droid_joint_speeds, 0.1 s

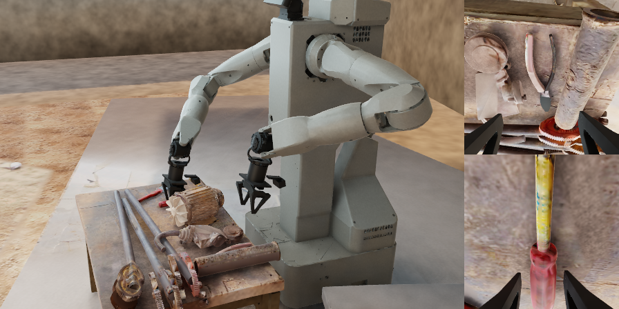R joints -56 -35 90 90 57 30 60, 554 -64 21, 21 3 -98, -13 99 0, 38. L joints 18 86 -47 -126 -54 -32 54, 400 369 166, 24 2 -97, -9 100 0, 67. Camera 959 1764 889, -32 -88 -34, -94 34 0

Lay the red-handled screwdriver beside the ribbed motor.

[-0.03, -0.02, -0.01, 0.03, -0.01, 0.04, 0.01, 0.50, 0.00, 0.00, 0.00, 0.00, 0.00, 0.00, 0.00, 0.23]
